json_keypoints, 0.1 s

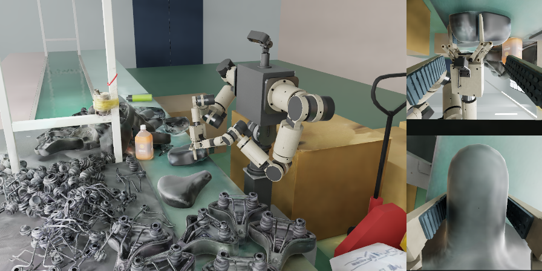R 306 -112 64, -6 17 -98, 95 32 0, 63. L 325 -31 169, 5 -91 -41, 100 6 -2, 75. Camera 948 1674 884, -32 -88 -34, -94 34 0
{"right": {"points": [312.9, -132.8, 181.9, 266.8, -125.8, 63.8, 345.3, -99.1, 63.9]}, "left": {"points": [319.0, 78.3, 217.9, 372.4, -28.0, 167.6, 277.3, -34.0, 169.6]}}

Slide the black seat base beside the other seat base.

{"right": {"points": [315.9, -133.1, 183.5, 291.9, -132.5, 63.9, 330.5, -113.4, 64.1]}, "left": {"points": [319.0, 78.3, 218.0, 372.5, -27.9, 167.7, 277.2, -34.0, 169.8]}}
